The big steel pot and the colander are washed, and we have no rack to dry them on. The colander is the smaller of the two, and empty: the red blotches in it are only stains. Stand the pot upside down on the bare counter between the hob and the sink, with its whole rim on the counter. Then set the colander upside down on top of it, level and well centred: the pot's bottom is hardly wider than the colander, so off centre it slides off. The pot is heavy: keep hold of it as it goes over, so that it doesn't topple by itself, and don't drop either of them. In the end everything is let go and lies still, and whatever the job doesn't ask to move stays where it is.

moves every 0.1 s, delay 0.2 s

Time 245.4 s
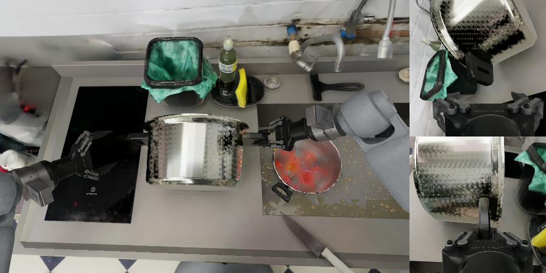C566 R523679326430570513504485599019e625654246 L426674321562551560492580440101e370657191

R500507498 L516505495531504495500
R500507498 L515504502528503495500
R501507498 L514508503525504496500
R501507498 L516511504522504497500e492497507
R500507498 L514511505518503497500e499509513
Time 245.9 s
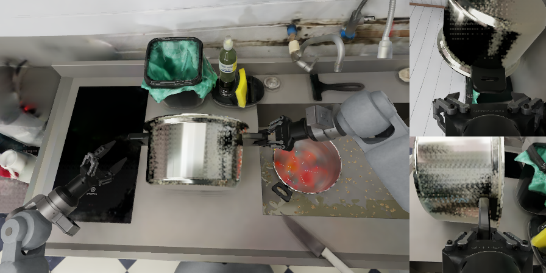C566 R523679326430570513504485599019e625654246 L432675320567509574497600491101e388672175

R500507498 L508508506510502497500
R501507498 L503503507507500498500
R501507498 L501502504504500499500e493496505
R500507498 Le489490502
R500507498
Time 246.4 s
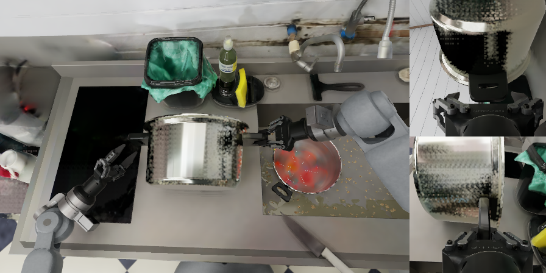C566 R523679326430570513504485599019e625654246 L437678323570489571500599515101e387674179

R501507498
R501507498
R500507498
R500507498
R501507498
R501507498
R500507498
R500507498
R501507498
R501507498
R500507498 L505501505
R500507498 L509503510
R501507498 L515501515e481489517
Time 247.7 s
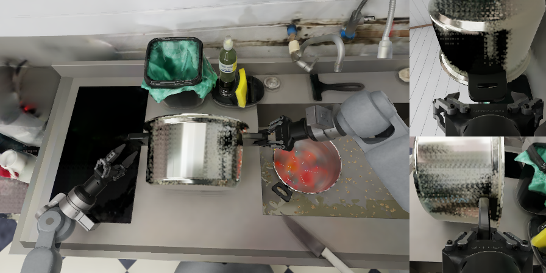C566 R523679326430570513504485599019e625654246 L437678323570489571501599515101e384672180

R501507498 L517499517e474483521
R500507498 L516499513
R500507498 L513499510
R501506498 L507498506500500501460e490492509
R501507498 L503499502500500501460e490490505
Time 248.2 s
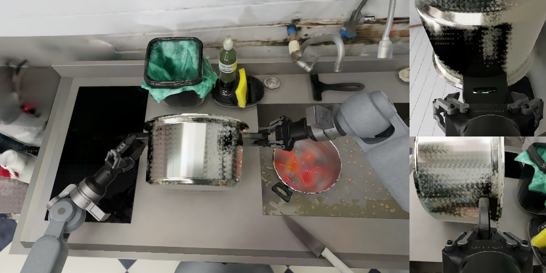C566 R523679326430570513504485599019e625654246 L444679330570489571501599515101e378669187

R500507498 L502499499500501500460
R500506498 L502500499500500500460
R500506498 L502500499500500500460
R500506498 L502500499500500500460
R500506498
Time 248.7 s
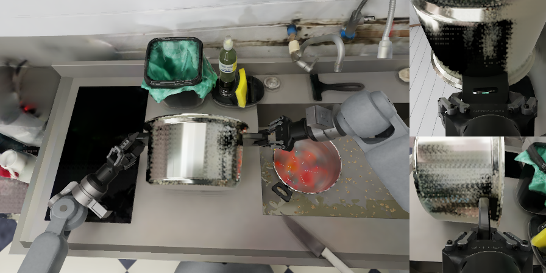C566 R523679326430570513504485599019e625654246 L444678331569489571500599515089e376667190

R500506498
R500506498
R500506498
R500506498
R500506498
R500506498
R500506498
R500506498
R500506498
R500506498
R500506498
R500506498
R500506498499500500522
R500506498499500500522
R500505498499500500519
R501499500500500500507
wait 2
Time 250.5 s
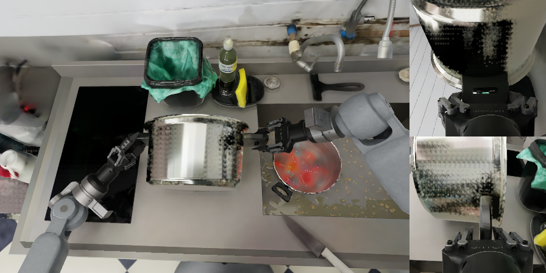C566 R523681325430571513504486599039e625655245 L445678331569489571500599515089e376667189

hold
hold
R506493499500500500521
R512487498500500500521
R520482499505500500540
R523481498510500500540e520477475
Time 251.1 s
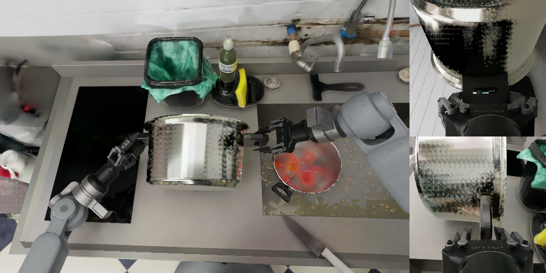C566 R525680325430571512504486599050e626653244 L445678331569489571500599515089e376667189

R520490497517500500537e523477461
R516499496522499499521
R513503489526498500509
R514501488530498500500
R514503484532498499500
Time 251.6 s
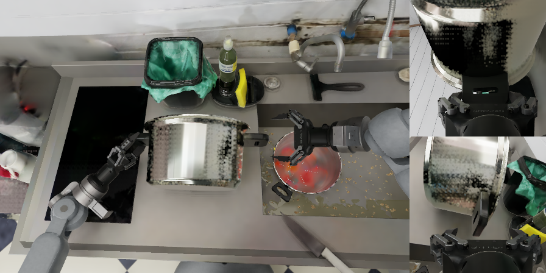C566 R534673325430564532503458591100e635643228 L445678331569489571500599515089e376667189

R511504482533497499500
R507506481532497498500
R503509482531498499500
R495510485530497500500
R491511490528498501500
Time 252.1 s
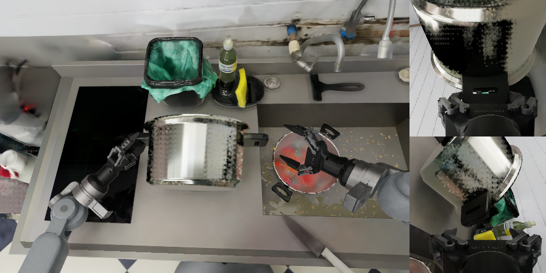C566 R540669321429533562499411546101e640617204 L445678331569489571500599515089e376667189

R488511498525499502500
R486512501522499502500
R487510505517500502500
R488510506514500501500e491553499
R491507505510500501500e491542496
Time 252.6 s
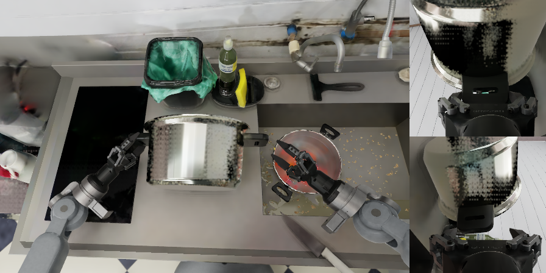C566 R534672317426501567498400499101e640628206 L445678331569489571500599515089e376667189

R496505506506501502500
R498503503503500500500
R500501502
hold
hold
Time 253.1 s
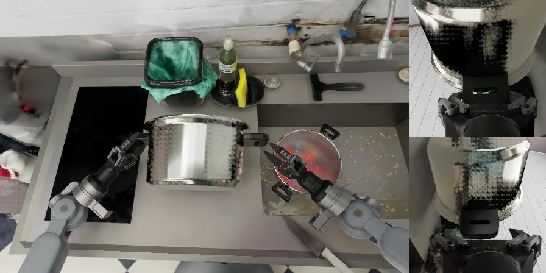C566 R530675319426492566498401486101e637644206 L445678331569489571500599515089e376667189

hold
R495503505
R490505510
R484503514
R482501517
R484498514
R488498511
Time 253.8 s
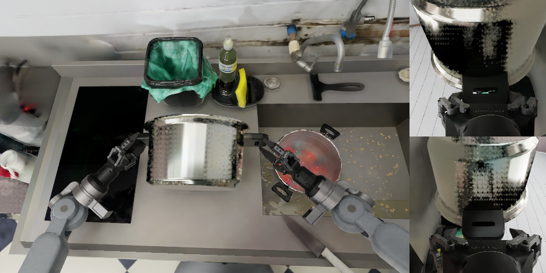C566 R526677323426492567497401486101e635650208 L445678331569489571500599515089e376667189

R493499505500500501460
R497500501500500501460
R499501500500500500460
R499501500500500500460
R499501500500500500460
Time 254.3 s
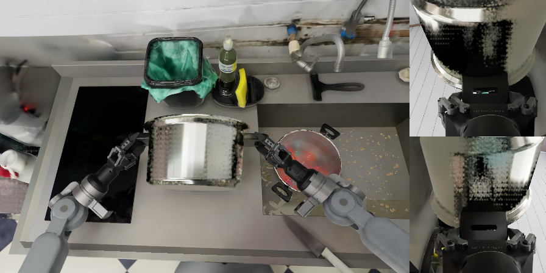C566 R522676327426492567498401485091e632656210 L445678331569489571500599515089e376667189

R499501499500500500460
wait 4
R499493499 L500493500
R499486499 L500486500
R500483498497500500490 L500482498496501500490e483475502
R500480498494500501490 L500479498494501500490e478466503
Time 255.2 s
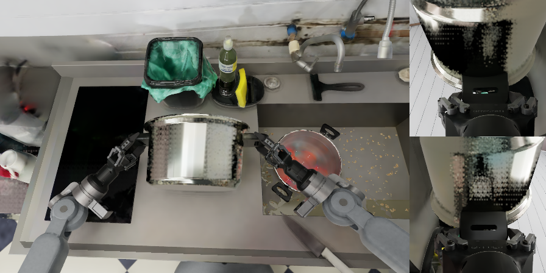C566 R522676327426493567498401487091e633655210 L445679331569490571500599514089e375666189

R500482497491500501490 L501482497491500500490
R500486496488500501490 L501486496489500500490
R499485494485500501490 L500486496486500500490
R498484493484500501490 L499485495484500500490e485465501
R498485492483500501490 L499486495484500500490e487467502
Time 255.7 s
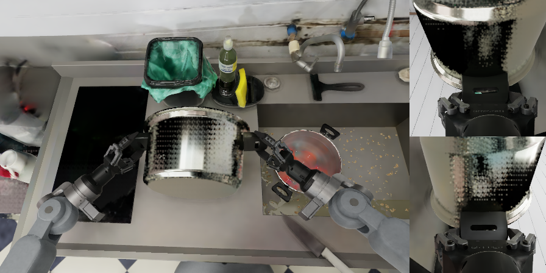C566 R522674325426506567498400507091e636648210 L445677328570506571499600492089e368653188

R499488492483500501490 L499489495483500500490
R499492493482500501490e502492499 L499493495483500501490
R498494494483500501490e500499501 L499495496483500501490
R498497494483501502490 L499498496483500501490
R498499493482501501490 L498500496483500501490
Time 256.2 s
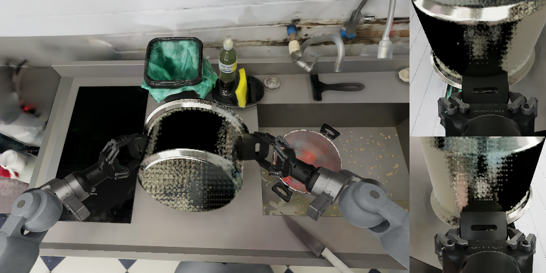C566 R522674320426529561499409542091e638640210 L444677323570531564498591458089e363640189

R498500494482500501490 L498502496482500500490
R498500495482500502490 L498504498482500500490
R498505497482500502490 L498508499482500501490
R498507498482500502490 L498510500482500501490
R498509499482500502490 L497512500482500501490
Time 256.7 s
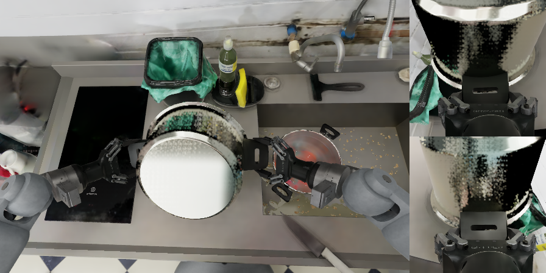C566 R521680316427549547501431572091e637644214 L444682318570553548497569428089e359633198

R498510499482500501490e489525519 L497514499482500501490
R498512499481501501490e487525520 L497516500481500501490
R498513500481501502490 L498518501481500501490
R498514503482501502490 L498520502481499501490
R498516503481501502490 L497522502481499500490
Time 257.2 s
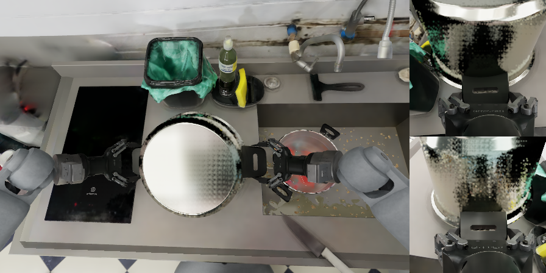C566 R521690313427562527501461592091e632654223 L444691315569568525495539408090e357624215

R497515504483501502490 L497520503483499500490
R498513505485501502490 L497518504484499500490
R499509505487501502490 L498513504487500500490
R499507506490501502490 L499511504490500500490
R499505506493501502490 L499509504493499500490
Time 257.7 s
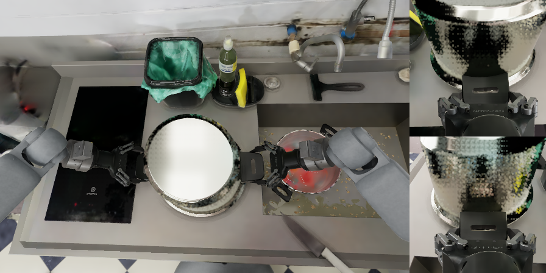C566 R521701312426567506502493600091e627661233 L443702313568573502495508400090e358614235

R499505505495501502490 L499509503494499501490
R500504505497502501490 L500508504497500500490
R500504505 L501507505
R500504505 L500507504
R501505506e502495501 L501506504
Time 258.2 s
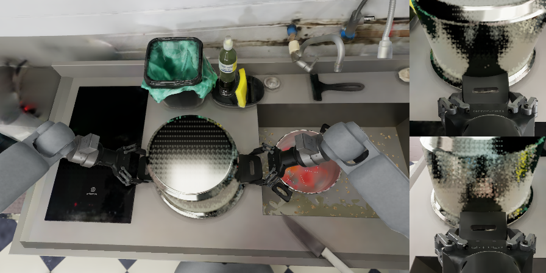C566 R520707312425567499502504600091e624663236 L442709313568573494495496400090e361612245

R501502505e503494502 L501504504
R501500504 L501503502
R500500503 L501503501
R500500503 L501503501
R500500503 L500503501
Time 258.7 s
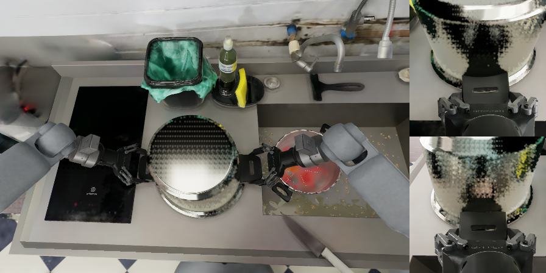C566 R520709313425566499503504600091e625663237 L443710314569572494494497400090e362612246

R500500503 L501503501
R500500503 L501503501
R500500503 L501503501
R500500503 L500503501
R500500503 L500503501
R500500503 L501503501
R500500503 L501503501
R500500503 L501503501
R500500503501500500514 L501503501499499501514
R500500503501500500512 L500503501499499501513
R500500503500501501511 L500502501500499501511
R501498503500501501505 L500499502
R501498501 L500499502
L500499502
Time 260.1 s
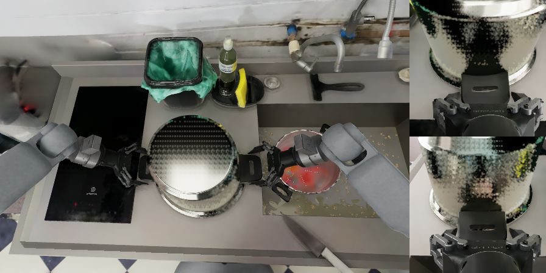C566 R520709313425566500503504600101e625662237 L443711314568573494495497400101e362612246

L500499502
hold
R507494500 L495494501
R513489500 L490489501
R526482500501499498460 L483483502
R534477500502498497460 L480480502
R544489499506496489460 L483483503
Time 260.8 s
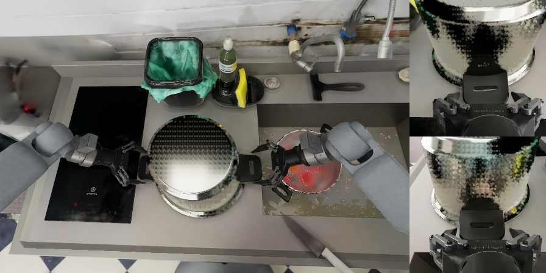C566 R524706313425566500503504600098e626660235 L440708314568573494495497400101e361612244

R549504496508493482470 L488488502
R552513490510489477483 L493495500
R555517489512488475491 L497499500
R556519486512487473500e514470485
R556521484512487471500e512472484
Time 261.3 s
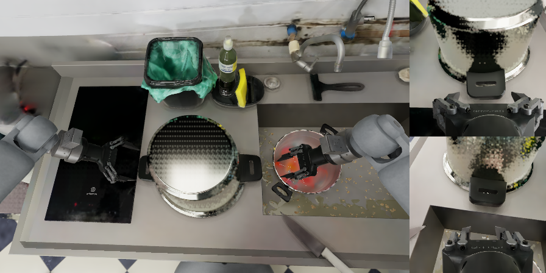C566 R548706311446584502490492599048e633648231 L434702315568573495495497400101e360612240

R552520483512487472500
R547520482511487474500
R540518484509489478500
R534517483507490481500
R528514486506492485500
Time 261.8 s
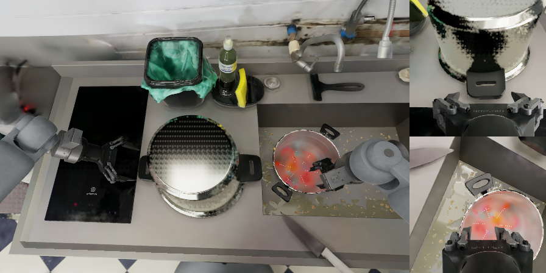C566 R575716305491598515463482591046e638637223 L434702315568573495495497400101e360612240

R523512487504494488500
R517508491503496492500
R511506493502497494500
R506503496501499497500
R501502497
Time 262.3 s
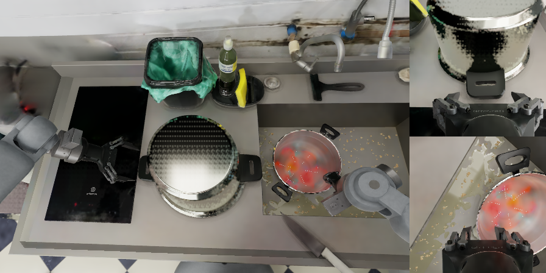C566 R587722300511596525449484584046e639632216 L434702315568573495495497400101e360612240

hold
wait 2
R502508501
R503516503500499500500
R504525506
R504530507
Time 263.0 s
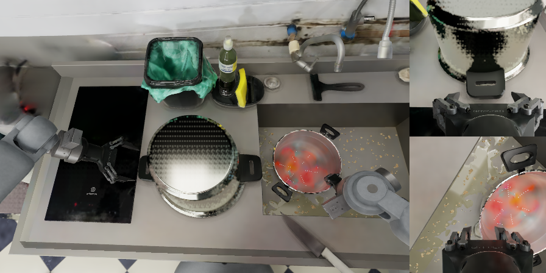C566 R589724300512596526448484584046e639632216 L434702315568573495495497400101e360612240

R504532507
R505532507
R503526506
R503519504
R501510503499499500460
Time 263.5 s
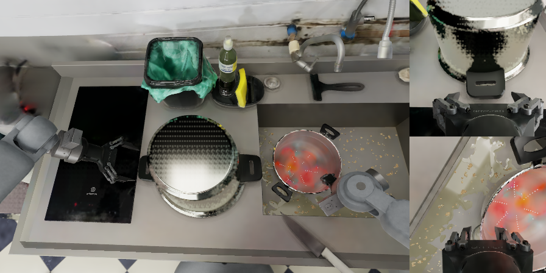C566 R591738303512596526447484584046e638637219 L434702315568573495495497400101e360612240

R500504501499499500460
R499501501500500500465
R499500501500500500483
hold
hold
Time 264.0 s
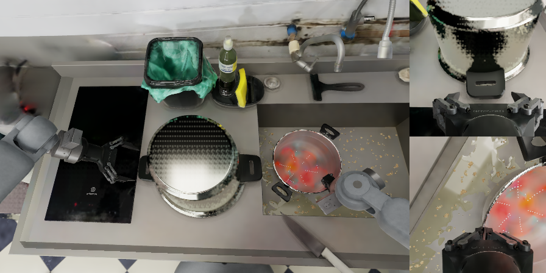C566 R591741304512596525447485583004e638639220 L434702315568573495495497400101e360612240

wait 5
R500491499 L499491500501502500460
R500482499 L498482500502503500460
R500465499 L499465504506504499460
R500452501 L499454504508505499478
R498439505503502501500 L504440504512507499489
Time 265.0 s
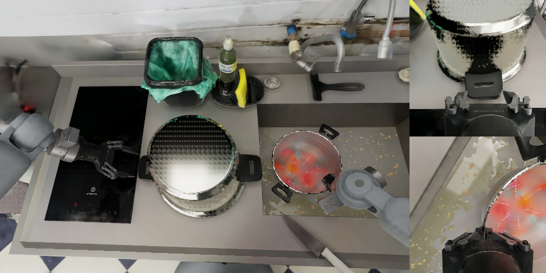C566 R591738302512597523447487584003e638638219 L433697315568573494492499400066e359612238

R496436502502503502500 L508433503514510499500
R494435499500504504498 L521432501517513499500
R494435497499505505498 L531436500519514499500
R492437494498508506498 L546447495519515499500
R489439491497510508498 L555457493520515499500
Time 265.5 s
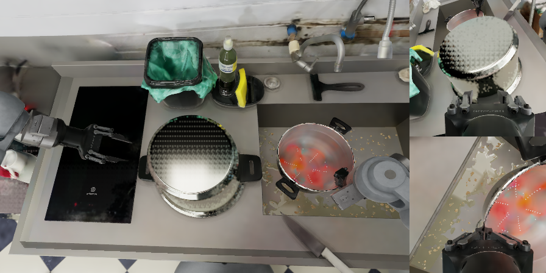C566 R589711298509598517452489587003e640629216 L438668315568573499477521405050e358613232

R484443488495513511498 L564469490519516499500
R484444484492517512498 L567476489518515499500
R478446478488521516498e498442493 L569483487517514500500
R473441472484527520498e497439488 L570485487516513500500
R471438471481531523498e496443484 L570487486515513500500
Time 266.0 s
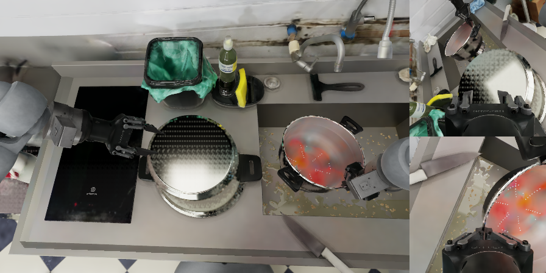C566 R583691293498600508465492593003e641620215 L466651312571570506456550425050e360607237

R471438470479535525498e496447479 L569488487515513500500
R475443474480535524498e496457476 L569489488514512500500
R478449479483533522498e497469475 L569489488513511499500
R484460488488527517498e497479478 L567488488513511499500e532476541
R491474496493518511498e498488485 L565487489513511500500e536477542
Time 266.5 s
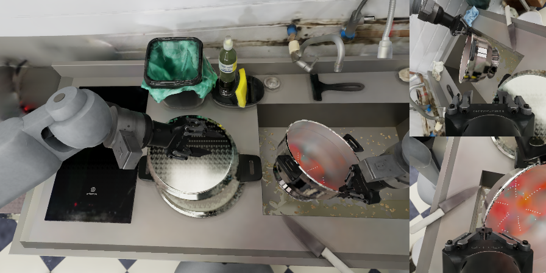C566 R573679284477597491489506599003e640608214 L501644307573567510444568452050e369593253

R499490503499507503498 L557486491511509500500
R499497503 L548487493509507499500
R499498502 L533490497506505499500
R498498502e496482499 L522493498504503500500
R498498502e496482499 L511495501
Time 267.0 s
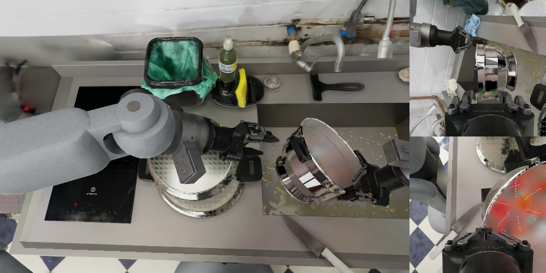C566 R571671281463592488508516598003e639602209 L528639303575565511439575475050e384582269

R502498501 L505497500
L502498501
L502498500
L502498500
L501498500
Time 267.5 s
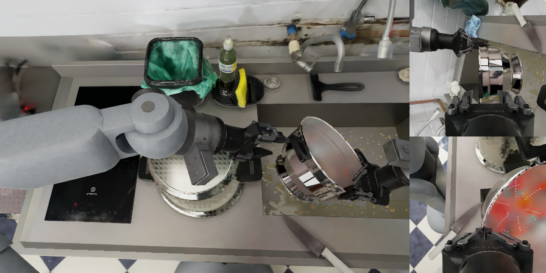C566 R571671281463592489508515599003e638599209 L532638302575565511438576477050e388580272

hold
hold
hold
hold
L507505502499501499500
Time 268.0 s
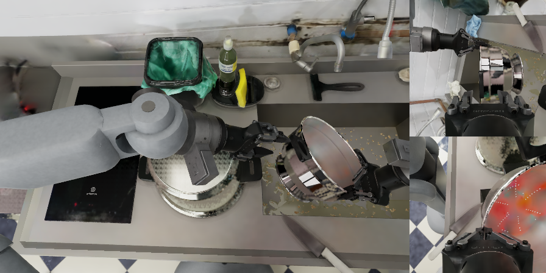C566 R570671281463592489508515599003e638598208 L532638303576565511439576478050e389580272

L513511503
L517519504498501499500
L520521504
L521522504
L521520503
L517518503
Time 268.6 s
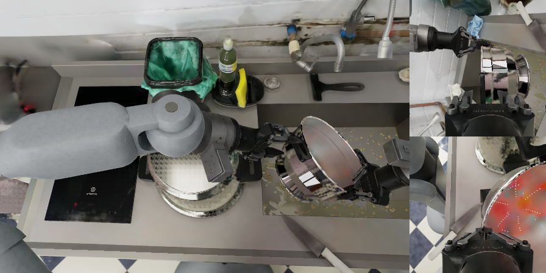C566 R570671281463592489508515599003e638598208 L541644304577563509440577478050e395581278

L513515503
L506508502500500500460
L501504501500500500460
L499502501500500500460
L499502501499500500479
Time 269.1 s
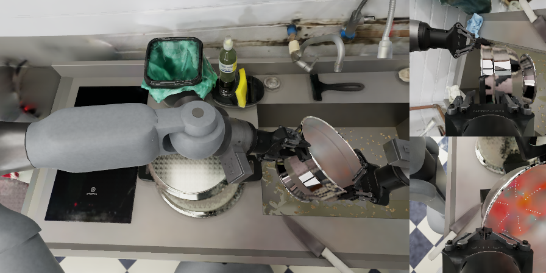C566 R570671281463592489508515599003e638598208 L548649305577563509440577478030e402582284

L498503500499500500489
L498503500499500500489
L498503500500500501489
L499502500
L499502500
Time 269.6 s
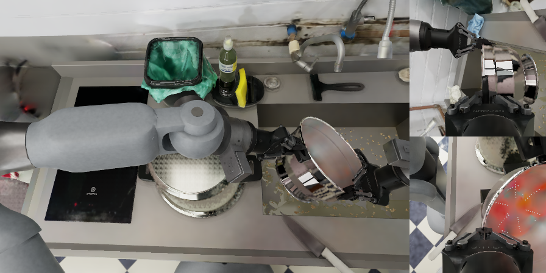C566 R570671281463592489508515599003e638598208 L548649305578562509440577478012e402582284

L499502500
L499502500
L499502500
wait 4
R500500500500500500533
R500500500500500500533
R500501499499500500527 L503495500
R499502499499500500510 L506489500500500497490
R499501499 L504492500
L502495501
L501497501
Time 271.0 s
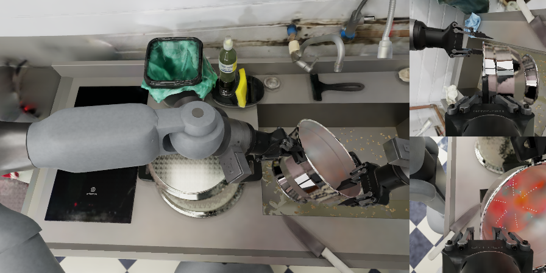C566 R571670282463592489508515599034e638598209 L547651305576564509439576477012e402582284

L501498501
R502494500
R505487501
R510475504
R514467506e489466493
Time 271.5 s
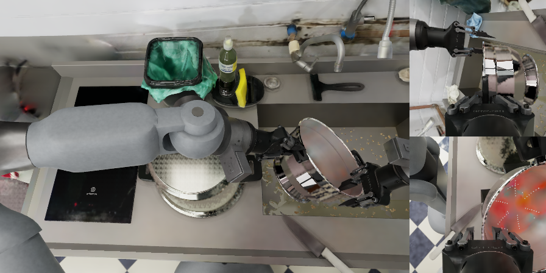C566 R571669281463592488508516598034e637596208 L547650305577563509440576477012e402582284

R515465507e483452491 L498495499499498500490
R518467507 L496490498497495501490
R513476506 L492481496495490503490
R509483504e485471496 L490476494493487503490
R505492501e486475497 L487468492491484504490
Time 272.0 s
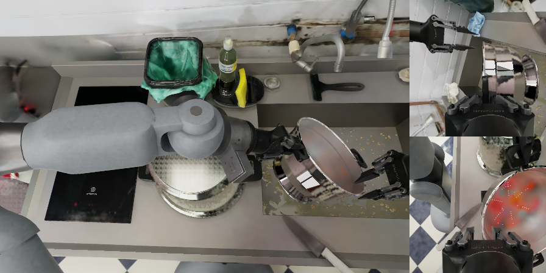C566 R576654283462592488507515599034e632581206 L546647305576565511440575471012e402580282

R505497502 L483465493488481505490
R502500501 L481460495486479506490
Re489482499 L479458499484477506490
Re486478499 L477459504482476505490
R504502498 L475458511482475503490e503469472
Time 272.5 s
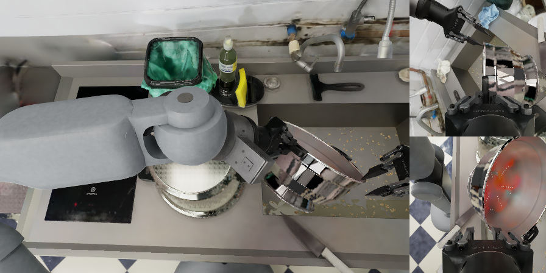C566 R577651284462592489507515599035e628573205 L538631300564575518449558436012e401569274

R501502498 L472460518482474501490e502460457
L468467513481475501490
Re487482500 L463477514479476500490
Re485480500 L460479516479476498490
R502500500 L456486517478476496490e511473453
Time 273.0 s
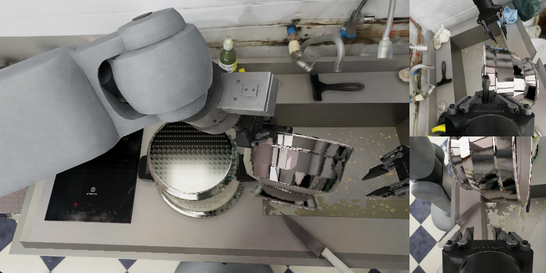C566 R578651284463592489508515599035e625569204 L525613302553584513481526405012e403553257

L455490515478477495490e513478458
L452497514478478493490
L451500513478478491490
Re490488500 L450507509478478489490e500495479
Re490488501 L450511507478479488490e500496482
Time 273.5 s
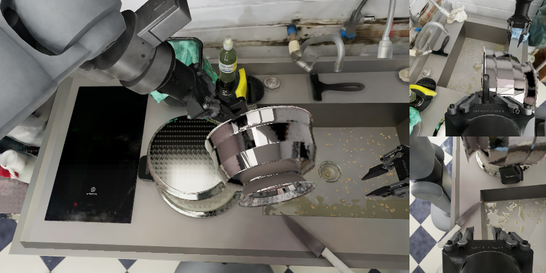C566 R578651284463592489508515598035e622565205 L505607308558582501521487403012e406542237

L451519503478480487490
L452523501479480485490
L455528497479480483490e477512492
L458532494480480482490e479512493
L461536490480481480490
